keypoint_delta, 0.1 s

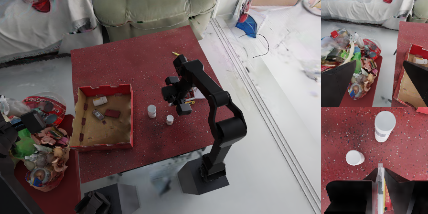R 51 714 364, -32 94 -10, -29 0 96, 9. L -471 516 189, -43 65 62, 86 8 51, 86. Camera 802, -1 90 44, 100 1 0

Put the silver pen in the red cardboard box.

R462447489497500511503500494 L500500500
